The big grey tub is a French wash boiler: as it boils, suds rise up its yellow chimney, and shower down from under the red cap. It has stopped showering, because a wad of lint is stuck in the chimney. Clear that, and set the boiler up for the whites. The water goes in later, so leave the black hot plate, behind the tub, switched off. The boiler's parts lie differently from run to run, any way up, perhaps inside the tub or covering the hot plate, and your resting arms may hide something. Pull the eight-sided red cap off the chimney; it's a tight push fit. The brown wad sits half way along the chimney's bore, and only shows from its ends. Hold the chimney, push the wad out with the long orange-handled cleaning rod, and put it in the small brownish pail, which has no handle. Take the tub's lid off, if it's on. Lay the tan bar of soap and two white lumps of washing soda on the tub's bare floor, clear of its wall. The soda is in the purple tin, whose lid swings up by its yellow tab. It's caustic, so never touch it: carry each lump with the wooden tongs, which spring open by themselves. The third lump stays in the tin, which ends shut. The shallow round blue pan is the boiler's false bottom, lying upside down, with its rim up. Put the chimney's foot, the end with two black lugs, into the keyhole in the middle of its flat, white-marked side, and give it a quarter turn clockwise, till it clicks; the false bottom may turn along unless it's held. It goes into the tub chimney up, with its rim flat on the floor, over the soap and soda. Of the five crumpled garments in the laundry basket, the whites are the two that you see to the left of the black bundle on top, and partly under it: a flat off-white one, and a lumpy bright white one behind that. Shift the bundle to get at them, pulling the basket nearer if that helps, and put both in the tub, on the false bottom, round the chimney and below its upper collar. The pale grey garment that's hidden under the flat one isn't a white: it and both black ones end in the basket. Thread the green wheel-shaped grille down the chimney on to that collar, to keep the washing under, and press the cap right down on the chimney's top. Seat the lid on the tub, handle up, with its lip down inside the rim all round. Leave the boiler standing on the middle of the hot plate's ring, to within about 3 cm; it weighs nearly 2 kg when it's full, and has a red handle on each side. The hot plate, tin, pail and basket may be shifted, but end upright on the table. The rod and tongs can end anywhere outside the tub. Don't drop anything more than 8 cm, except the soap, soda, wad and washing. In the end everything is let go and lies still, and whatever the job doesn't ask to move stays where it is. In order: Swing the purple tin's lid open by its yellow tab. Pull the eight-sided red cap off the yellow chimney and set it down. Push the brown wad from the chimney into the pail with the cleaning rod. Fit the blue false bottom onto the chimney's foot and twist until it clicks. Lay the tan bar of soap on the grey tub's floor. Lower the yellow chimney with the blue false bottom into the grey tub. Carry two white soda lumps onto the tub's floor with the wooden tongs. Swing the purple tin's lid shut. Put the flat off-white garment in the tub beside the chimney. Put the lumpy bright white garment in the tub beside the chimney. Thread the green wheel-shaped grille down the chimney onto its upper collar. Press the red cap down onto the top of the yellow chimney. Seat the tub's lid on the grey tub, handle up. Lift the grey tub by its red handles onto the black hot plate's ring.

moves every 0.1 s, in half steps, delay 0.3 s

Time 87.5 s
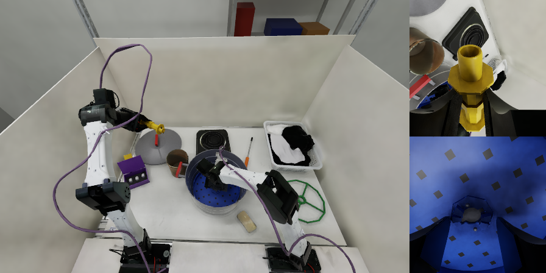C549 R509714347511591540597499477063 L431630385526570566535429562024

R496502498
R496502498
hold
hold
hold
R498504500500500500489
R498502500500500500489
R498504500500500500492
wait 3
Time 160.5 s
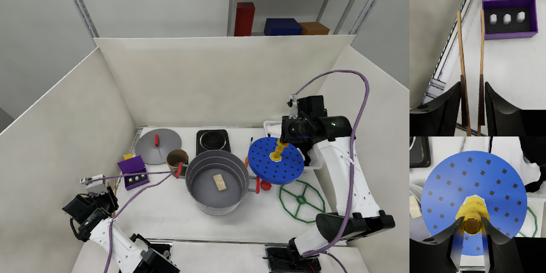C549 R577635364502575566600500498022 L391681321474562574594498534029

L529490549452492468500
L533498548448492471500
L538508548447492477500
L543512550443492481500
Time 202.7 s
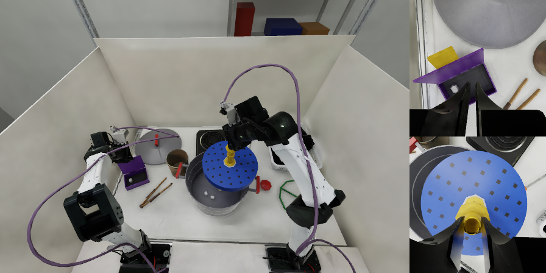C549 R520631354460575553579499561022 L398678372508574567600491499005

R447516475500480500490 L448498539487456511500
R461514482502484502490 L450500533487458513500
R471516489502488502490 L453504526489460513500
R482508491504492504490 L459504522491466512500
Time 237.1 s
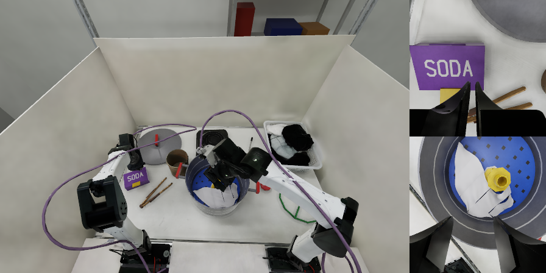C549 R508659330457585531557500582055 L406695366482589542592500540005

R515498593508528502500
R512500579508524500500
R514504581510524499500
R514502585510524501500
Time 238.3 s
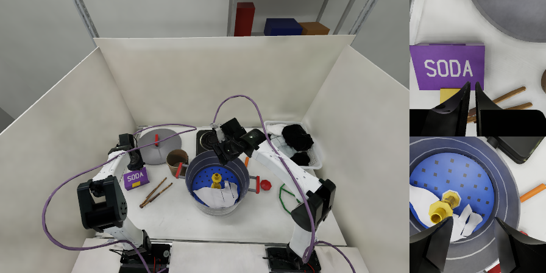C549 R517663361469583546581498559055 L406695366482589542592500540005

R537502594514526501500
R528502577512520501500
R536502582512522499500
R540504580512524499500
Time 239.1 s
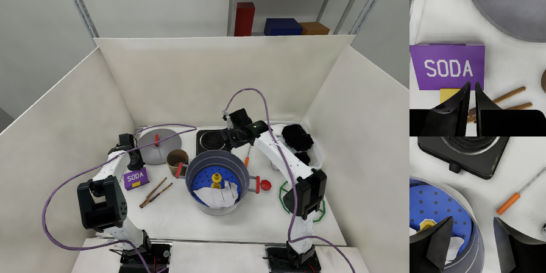C549 R528665381477580556591497541055 L406695366482589542592500540005

R556502585514526501500
R543506566510520499500
R554506569510522499500
R556504571512524499500
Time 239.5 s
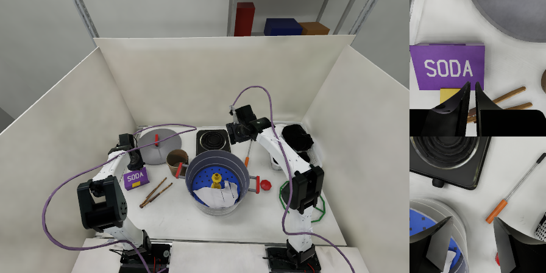C549 R535666391483577561595497531055 L406695366482589542592500540005

R564506579514526499500
R551504563512522499500
R559506565512522499500
R561506565512522499500
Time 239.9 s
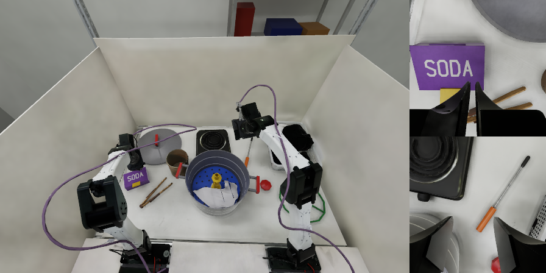C549 R543668399488576564598497521055 L406695366482589542592500540005

R572504574514526499500
R557504561512522497500
R565508559512522497500
R567508555512522497500
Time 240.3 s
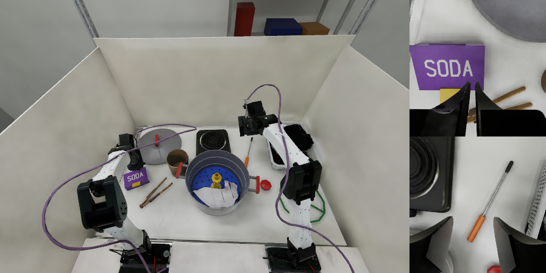C549 R551669406494574567599498512055 L406695366482589542592500540005

R579506564514526499500
R561504555512520499500
R571506554512522497500
R575508550512524497500
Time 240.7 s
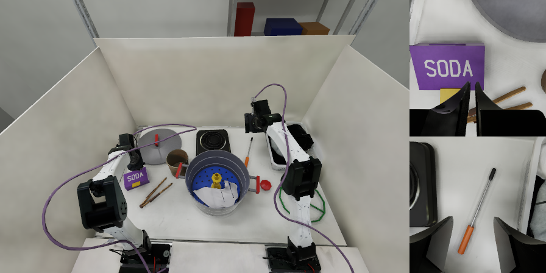C549 R561671413500572570600498502055 L406695366482589542592500540005

R583506556514526497500
R564506547512520497500
R574508544512522497500
R578508542512522497500
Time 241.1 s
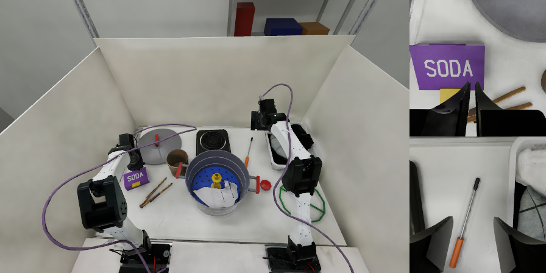C549 R571673418507569572600498492055 L406695366482589542592500540005

R589508548514526497500
R570504542512522497500
R572508536512522495500
R564508531510518495500
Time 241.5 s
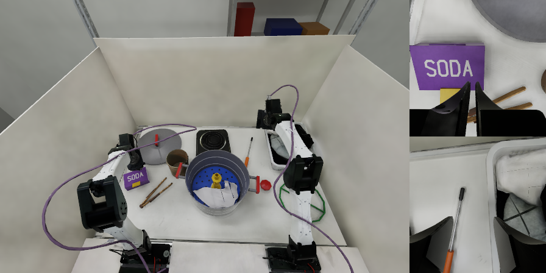C549 R581675423513567573599499483055 L406695366482589542592500540005

R564506529510518495500
R556508529510516495500
R551510527508516496500
R547506524508514496500
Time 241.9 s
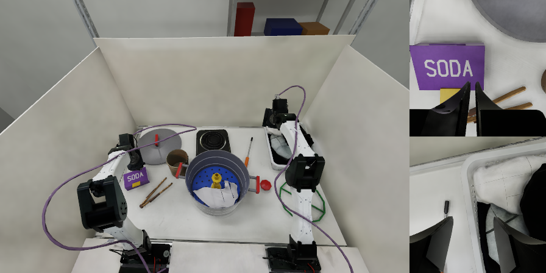C549 R591675426520565574597500475055 L406695366482589542592500540005

R541500522508512496500
R535500518508512496500
R533500518508510498500
R533500518508510498500
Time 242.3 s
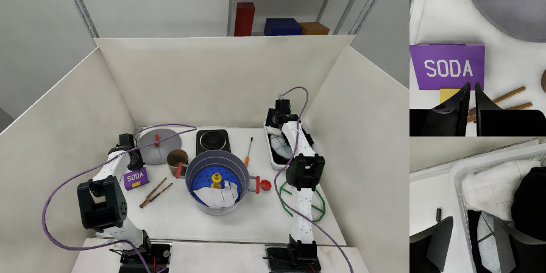C549 R597677428523564574595500470055 L406695366482589542592500540005

R533504518506510496500
R531504518506510496500
R523504517506508496500
R517504513504506496500
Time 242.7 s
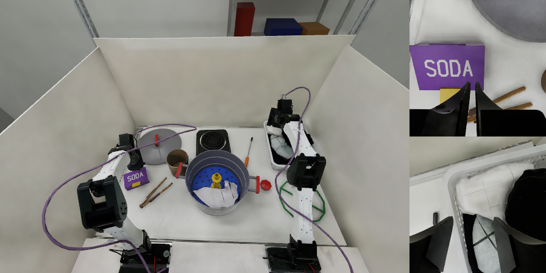C549 R600677429525562574595501468055 L406695366482589542592500540005

R517502511504506496500
R515502511504506496500
R515502511504506496500
R514502509504506498500
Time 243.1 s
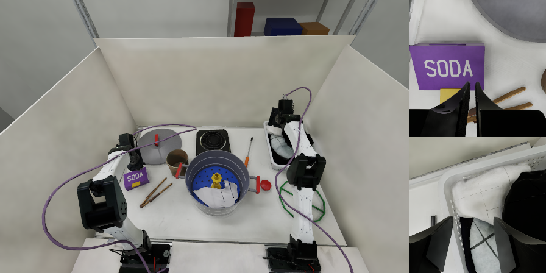C549 R601677430526562574594501467055 L406695366482589542592500540005

R510500507
R508498504
R502496502
R498496502
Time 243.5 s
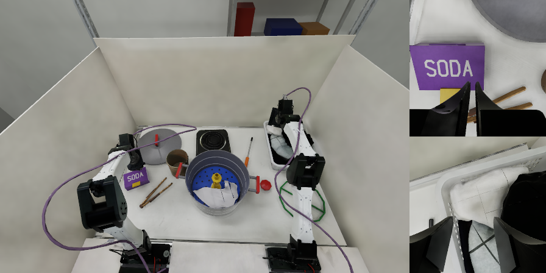C549 R602678431528561574594500465055 L406695366482589542592500540005

hold
hold
R496502498
R496504498
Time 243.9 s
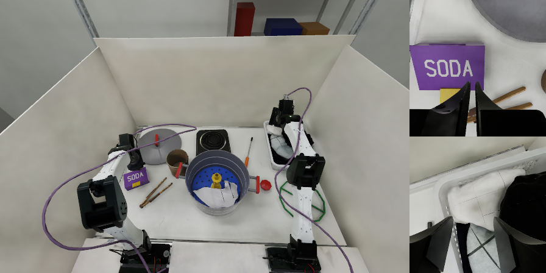C549 R604678431529560574593500463055 L406695366482589542592500540005

R498504498
R498504498
R498504498
R498504498
R500524502496500500500
R502544508494500500500
R505560512492500502500
R505564514492498502500
R505544510
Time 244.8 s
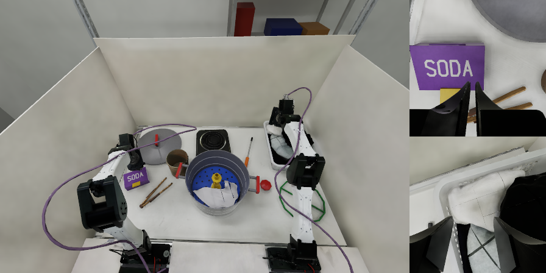C549 R604678432529560574593500463055 L406695366482589542592500540005

R504530506
R504516506500498502500
R502510506
R502518506498498502500
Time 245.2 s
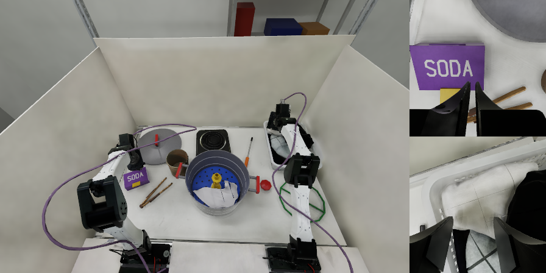C549 R604689433529564571593499463055 L406695366482589542592500540005

R500522506
R500528506
R500532500494498504500
R502536500494498504500
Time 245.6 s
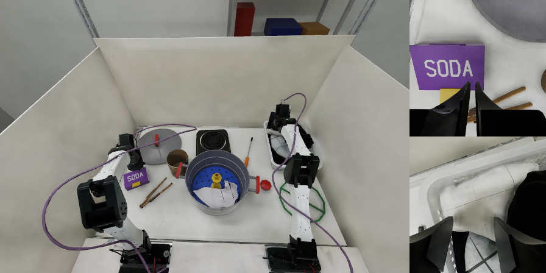C549 R604689434529563572593499463055 L406695366482589542592500540005

R502542500494498504500
R500546496492498504500
R502544496492498504500
R502544496492498504500
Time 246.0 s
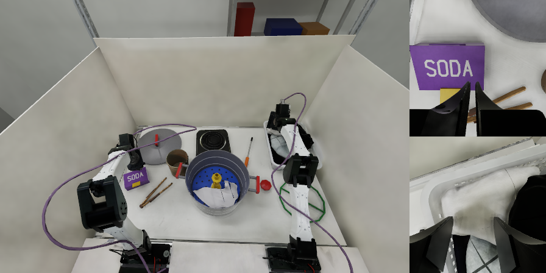C549 R604689435529563572593499463055 L406695366482589542592500540005

R502542496492498504500
R500542496492498504500
R500542496492498504500
R502540496492498504500
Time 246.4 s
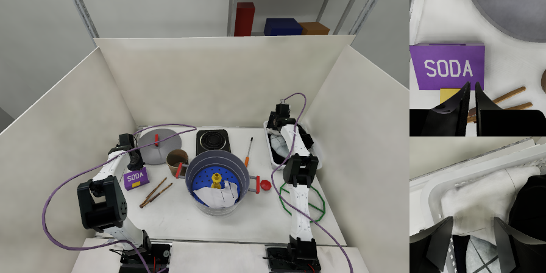C549 R604689435529563572593499463055 L406695366482589542592500540005

R502540494492500504500
R500538494492500502500
R498536492490498503500
R497534490490498503500
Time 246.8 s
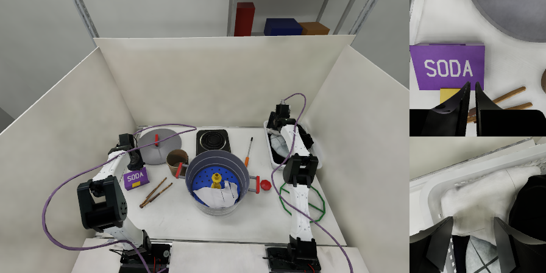C549 R605690435529562573593500463055 L406695366482589542592500540005

R497534488490498503500
R495532486490498503500
R495532486490498503500
R493532484488498503500
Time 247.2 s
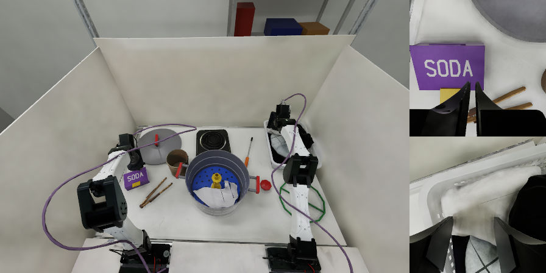C549 R605690436529562573593500463055 L406695366482589542592500540005

R493530482486498503500
R493530480486498503500
R493530482486498503500
R493530480486498503500
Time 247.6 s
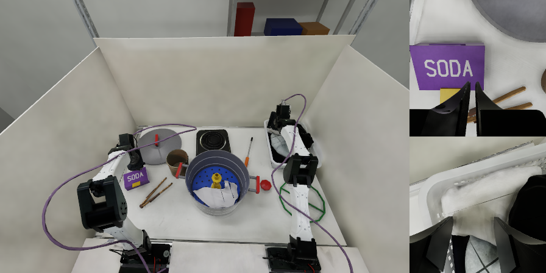C549 R606690437529561574593501463055 L406695366482589542592500540005

R493530480486498503500
R493530480486498503500
R493530480486498503500
R493530480486498503460
R493530480486498503460
R489532481486498503460
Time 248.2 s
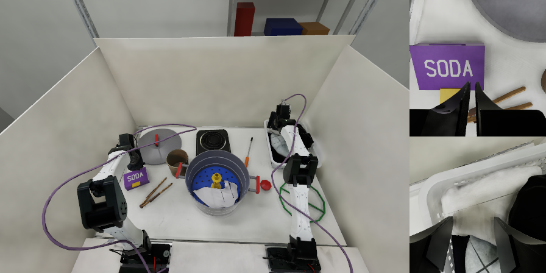C549 R606690437529561574593501463055 L406695366482589542592500540005

R479530483486496503481
R481528483486496501482
R483526483488496501483
R483524483488496501484
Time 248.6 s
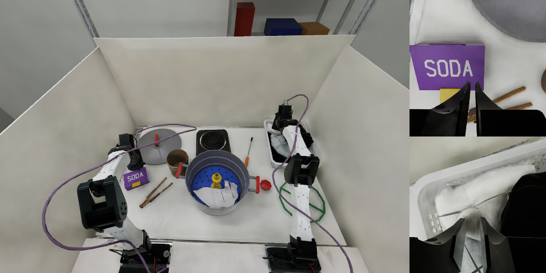C549 R608691437530561573592502461018 L406695366482589542592500540005

R483522485488496501484
R485502485492498498490
R485484485496498498490
R485466483500498496490
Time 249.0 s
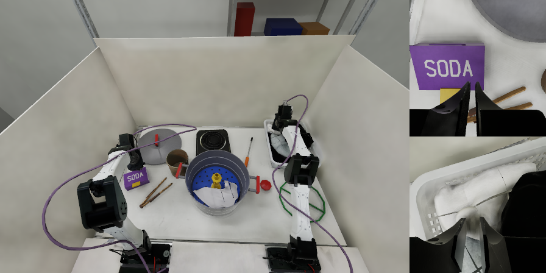C549 R608692436529562573592502461017 L406695366482589542592500540005

R487448483502498496490
R487422481506496494490
R487400483510496493490
R487372481516496491490
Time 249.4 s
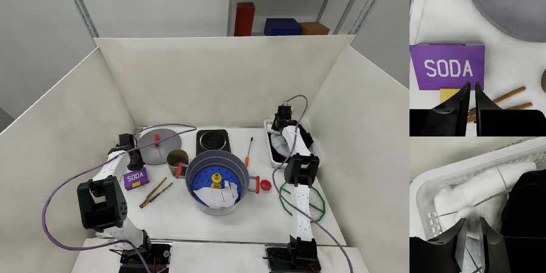C549 R608692436530562573592501461016 L406695366482589542592500540005

R489348483519498489490
R492350490523498489487
R496352502528498491494
R507348512534500490500
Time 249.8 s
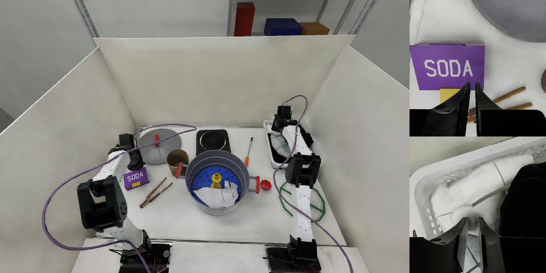C549 R607692433529564571592500462010 L406695366482589542592500540005

R500500500500500500500
hold
R500494502
R502488502
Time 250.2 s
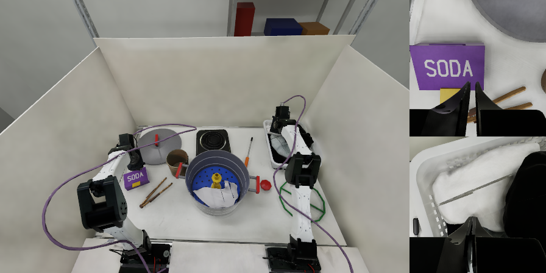C549 R604693430528568568593498464000 L406695366482589542592500540005

R502482502
R502474504506500498500
R502468508508500498500
R504468508508500498500
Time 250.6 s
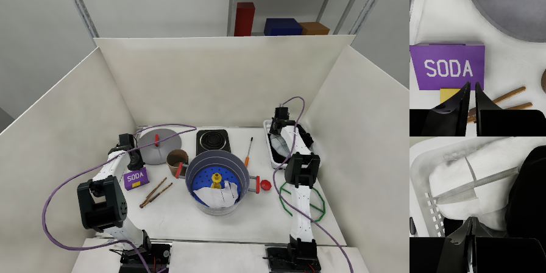C549 R604696429527570566593497464000 L406695366482589542592500540005

R502468508508500498500
R502468508508500498500
R502468508508500500500
R502470508508500500500
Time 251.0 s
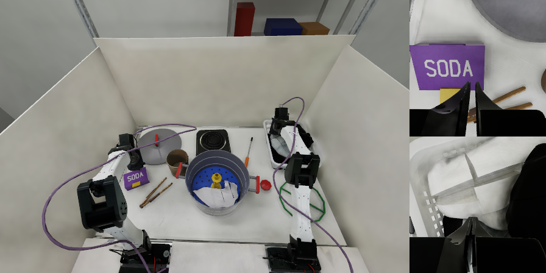C549 R604696429527570566593497464000 L406695366482589542592500540005

R502470508508500500500
R503454512512502497500
R505440516516502497500
R507426522520502497540
R509412524524502497540
R509402526528502495540
R519408523526504495518
R523412523526506495514
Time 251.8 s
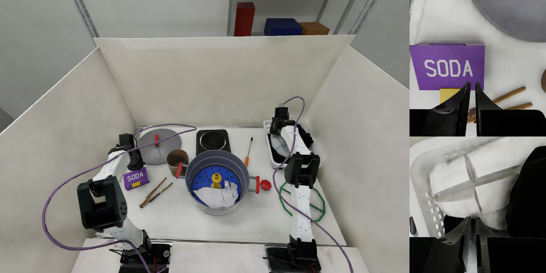C549 R603694430527569567594498465022 L406695366482589542592500540005

R523412525528506495507
R523416525526506495500
R523418523526506495500
R523420523526506495500
